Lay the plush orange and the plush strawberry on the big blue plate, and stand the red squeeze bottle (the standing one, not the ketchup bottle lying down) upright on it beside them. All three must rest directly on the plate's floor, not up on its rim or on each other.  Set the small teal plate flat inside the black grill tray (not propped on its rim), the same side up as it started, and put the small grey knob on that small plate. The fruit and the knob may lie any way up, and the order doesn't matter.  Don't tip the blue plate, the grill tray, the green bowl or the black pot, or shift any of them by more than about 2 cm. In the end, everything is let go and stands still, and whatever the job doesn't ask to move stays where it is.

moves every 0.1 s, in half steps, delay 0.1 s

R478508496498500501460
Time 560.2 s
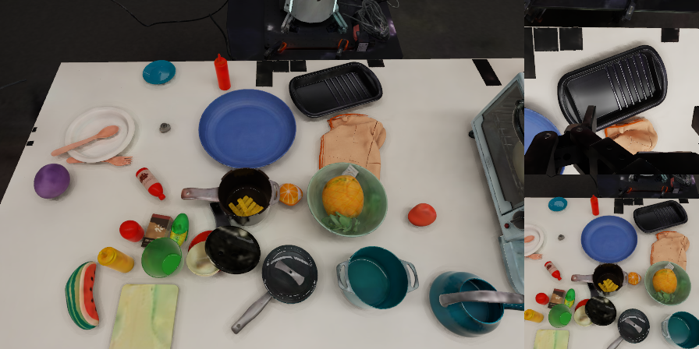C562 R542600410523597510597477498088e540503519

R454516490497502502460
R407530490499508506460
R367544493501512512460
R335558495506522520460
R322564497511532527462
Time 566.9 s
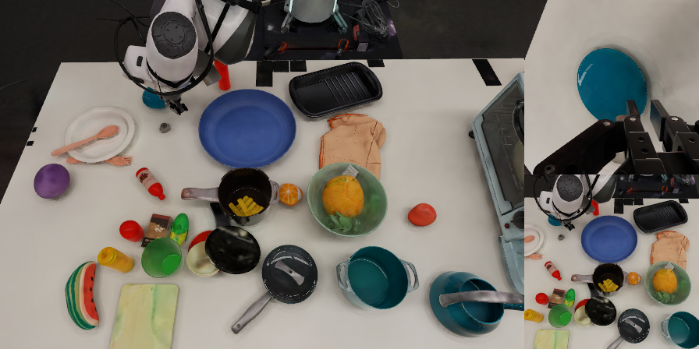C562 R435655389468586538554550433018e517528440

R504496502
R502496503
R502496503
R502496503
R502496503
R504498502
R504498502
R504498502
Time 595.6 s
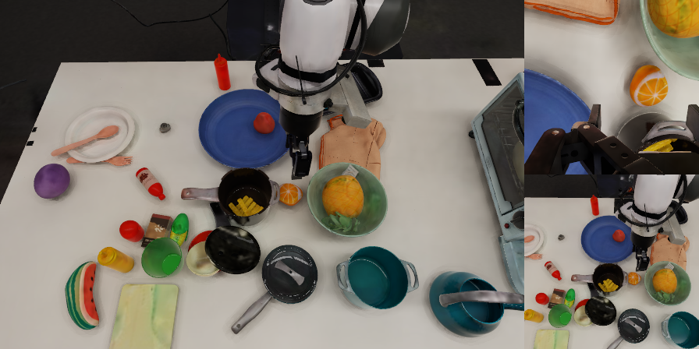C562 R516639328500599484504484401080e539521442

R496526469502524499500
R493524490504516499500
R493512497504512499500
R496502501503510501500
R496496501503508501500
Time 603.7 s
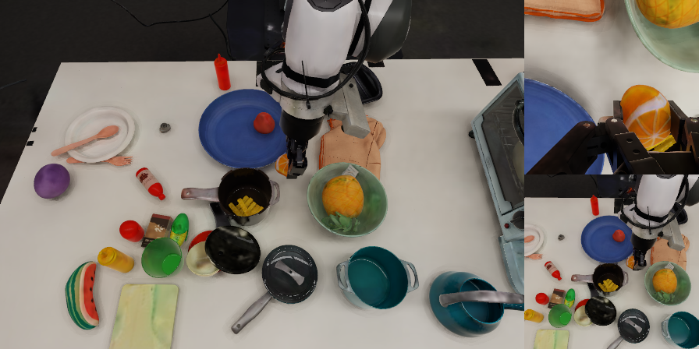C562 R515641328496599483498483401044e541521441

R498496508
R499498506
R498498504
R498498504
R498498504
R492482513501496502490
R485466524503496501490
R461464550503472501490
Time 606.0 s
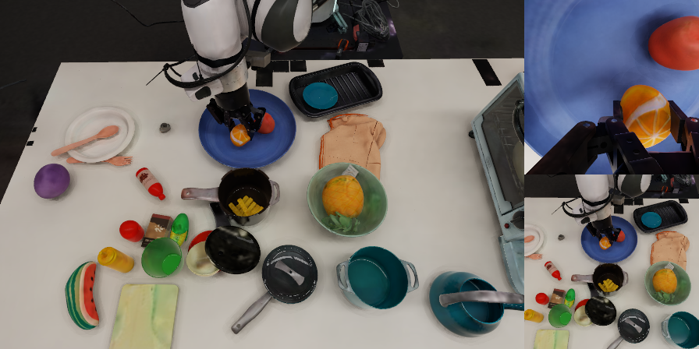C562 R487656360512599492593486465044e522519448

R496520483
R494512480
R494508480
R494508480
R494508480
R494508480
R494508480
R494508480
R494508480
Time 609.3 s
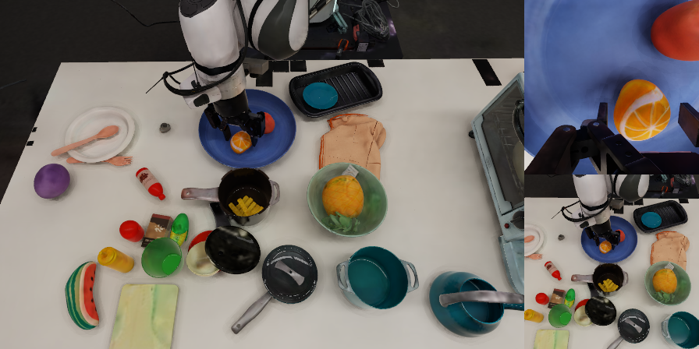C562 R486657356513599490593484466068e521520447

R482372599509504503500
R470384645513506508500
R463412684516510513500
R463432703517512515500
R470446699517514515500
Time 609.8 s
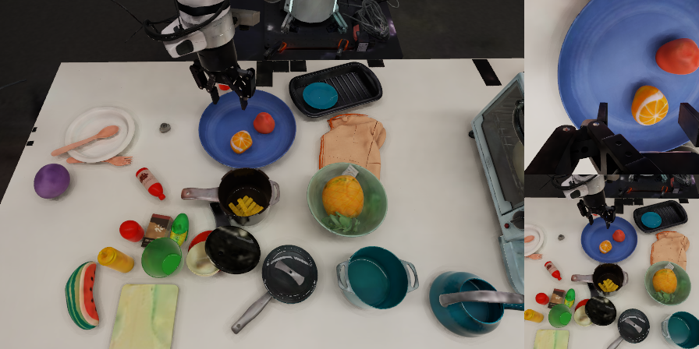C562 R480637372510599493593488464068e526509463

R476452690516512513500
R483460661512512511500
R486468637511510509500
R490480600507508507500
R491488576504506507500
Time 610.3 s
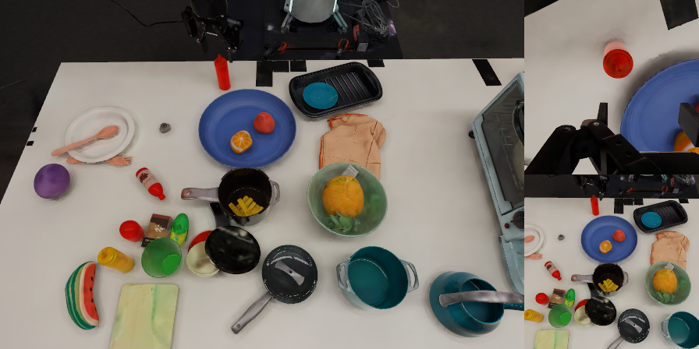C562 R473630399503600498591497459068e533502482

R495500549503506505500
R497510531505504504500
R496510519
R495508511
R493506507
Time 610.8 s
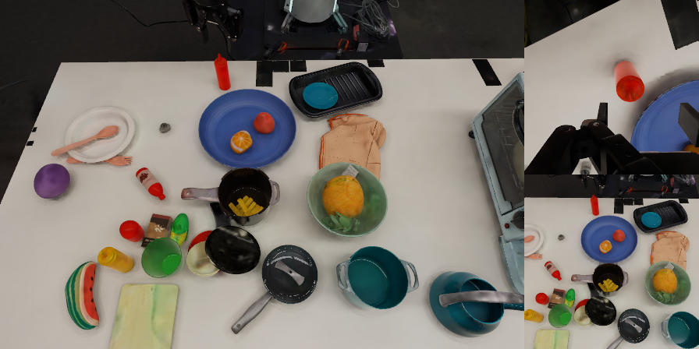C562 R473629408502600500591498458068e535501488

R493504507
R493504507
R493504507
R493504507
R492504506
R493504504
R495502503
hold
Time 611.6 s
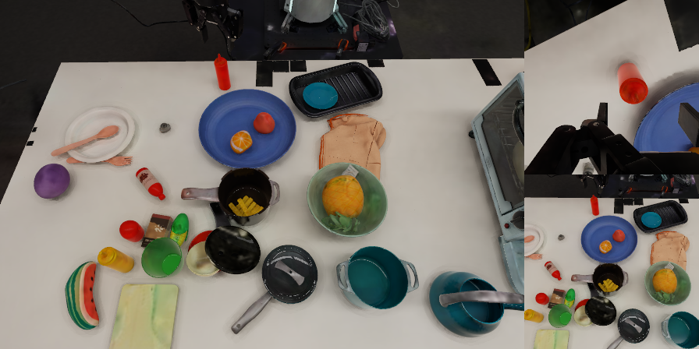C562 R472630409501600500591499458068e535501488

hold
R495520496498502504500
R492540491
R494572494
R497596495
R497600495
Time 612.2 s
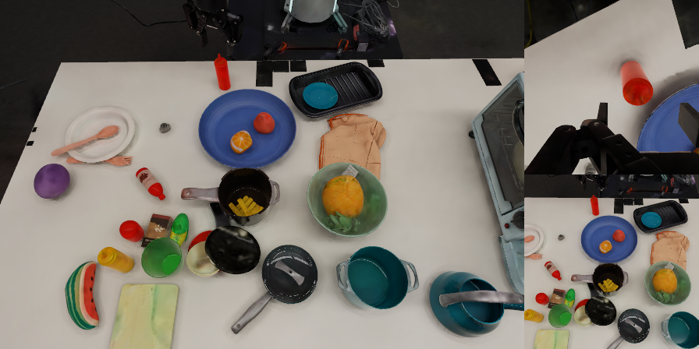C562 R471634409499600499590501457068e534501486

R499594491
R499574491
R499558488
R498540489
R498530489
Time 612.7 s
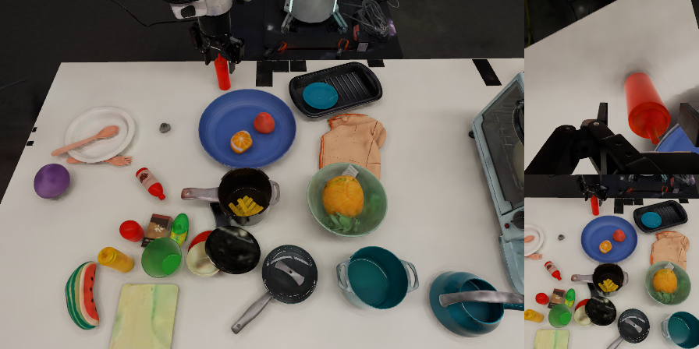C562 R471648409498600500590502457068e528504476

R498518489498498497460
R499512488498498497460
R501506490498498497460
R501506490499498498460
R501506490499498498460
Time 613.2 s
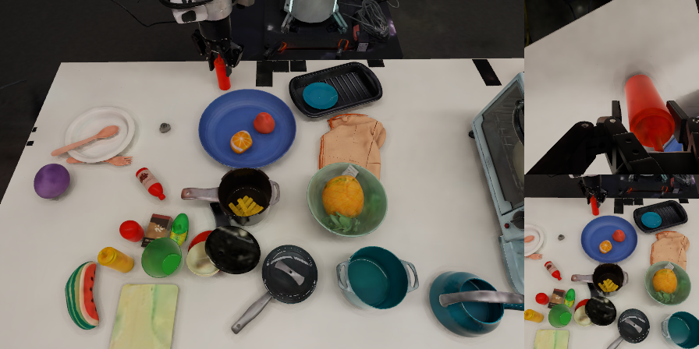C562 R471650409498600500590501456041e527504474

R499504491499498498464
R504488495501498497466
R506470498501498497466
R509442499501498497466
R512414499
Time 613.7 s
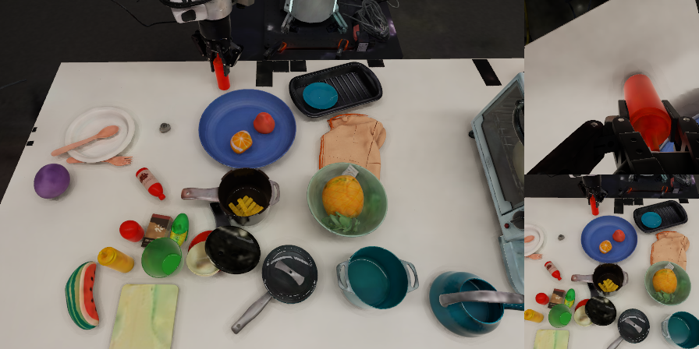C562 R471649409498600499590501456034e528504475

R514410488
R515414480
R513436477
R510458476
R506478484
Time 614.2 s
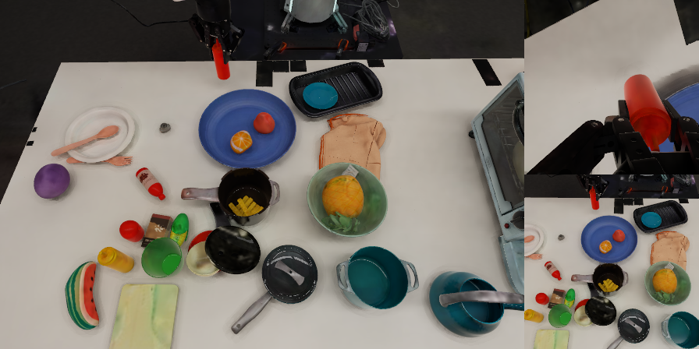C562 R473636406498600498590501457034e533502483

R503490491
R504494495
R502496496
R502496496
R502498496
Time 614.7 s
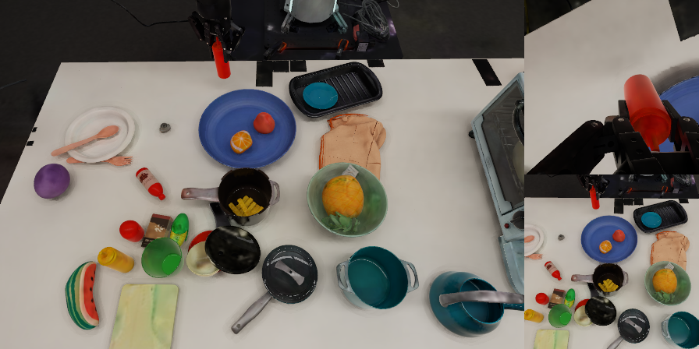C562 R473635405499600498590500457034e533501484

R502498496
R502498496
R502498496
R502498496
hold
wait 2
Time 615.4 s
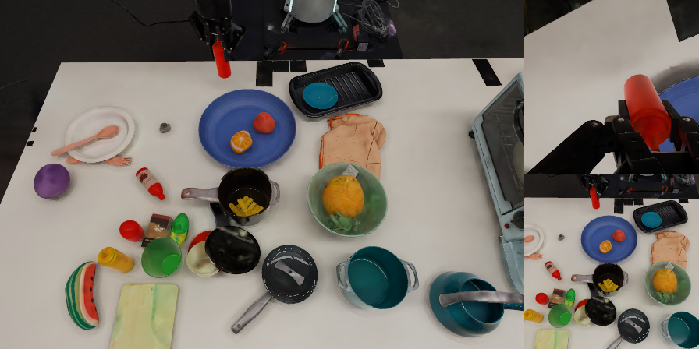C562 R473634405499600499590500457034e533501484

hold
R497504499
R497504499
R497504499
hold
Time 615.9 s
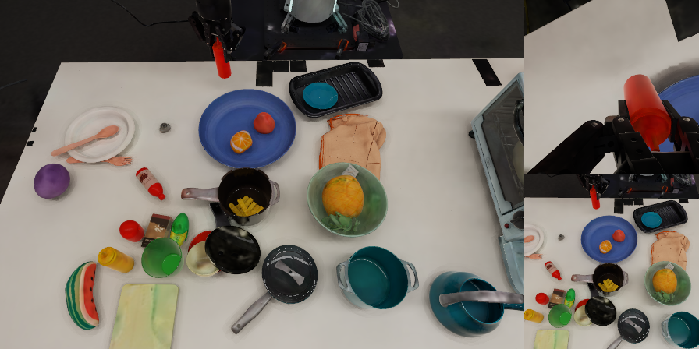C562 R473634404499600500590501457034e533501483

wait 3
R506492484
R514482467
R526484417
R535490373
R537518347
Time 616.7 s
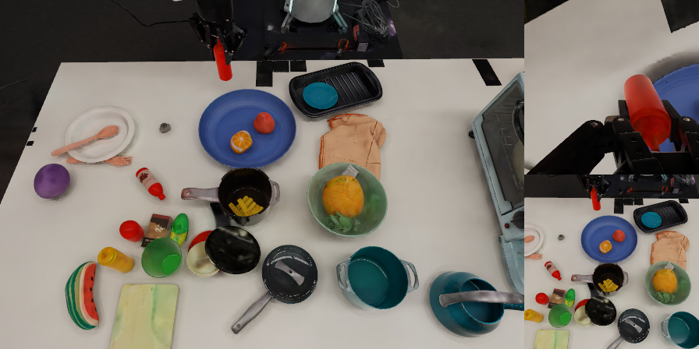C562 R475632398499600499590501457034e533502481

R536546336499500498490
R523578373
R512596410
R499590448
R493574471496504498490
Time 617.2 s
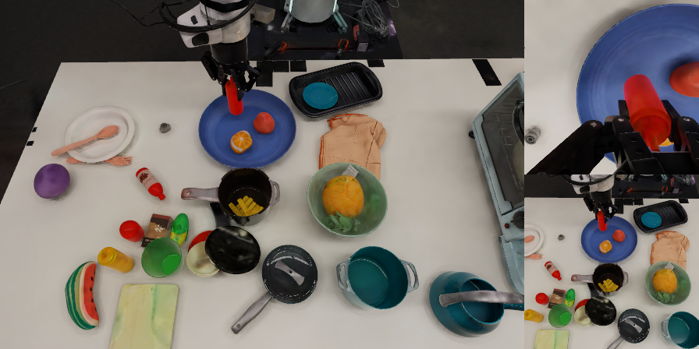C562 R482640376498600501591502458034e529508464

R497548485498504497490
R501528494
R503510493495502496490
R503502493495502496490
R502498492493502497490
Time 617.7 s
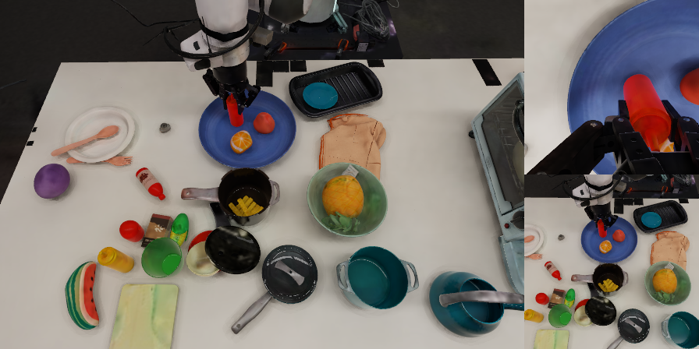C562 R481649376499600503591502458034e526512457

R502498492493502497490
R502498492493502497490
R502498492493502497490
R500498493494502499490
R500498493494502499490
R501500494
R501500494
R502500496
R502500496
R502500496
R502500496
R502500496
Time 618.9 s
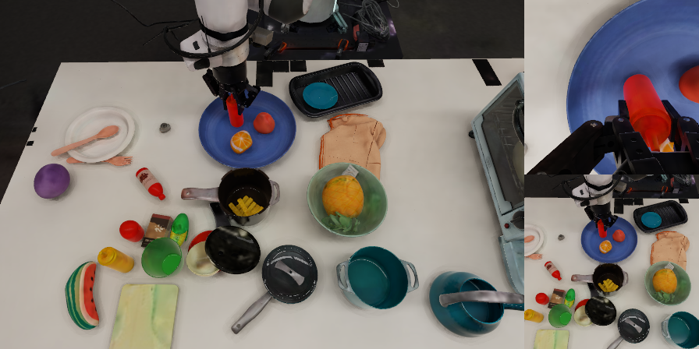C562 R481649375499600502590502457034e526512457

hold
hold
hold
R501502504
hold
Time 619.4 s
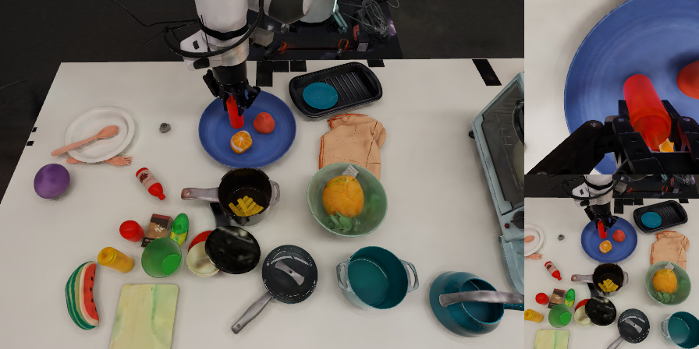C562 R482649374500600501590501456034e526512457

hold
hold
hold
hold
hold
hold
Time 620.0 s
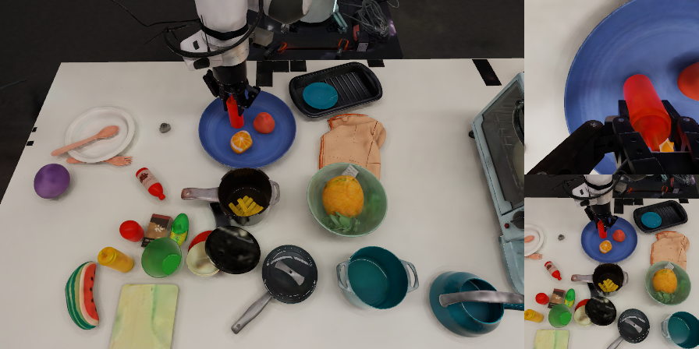C562 R481649375500600500590501456034e526512457

hold
hold
hold
R501498502500500500536
R501496502500500500536
R501496502500500500536
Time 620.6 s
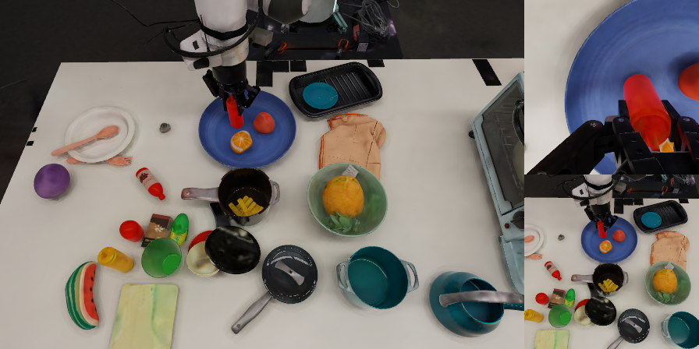C562 R481649375500600500590500456038e526512457

R500496500500500500528
R502474503502500499519
R503454505502500499510
R503410505
R503372508
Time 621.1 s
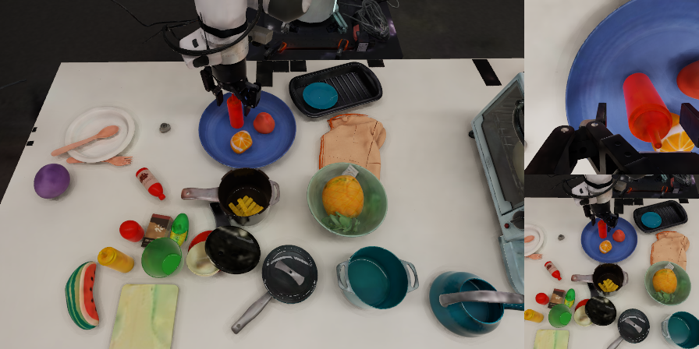C562 R481648374500600500590500456070e526511458

R459368504503500498480
R416380501504500499480
R366444494501500502483
R334506482499500503493
R327558479
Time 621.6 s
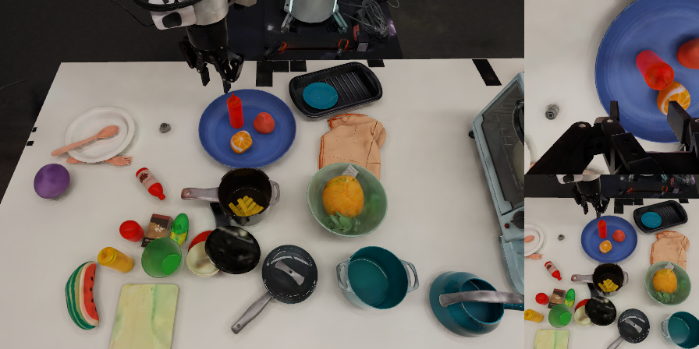C562 R471627374500600497590499456049e527508466

R327586472
R340596466
R352594462
R383586463
R409578465
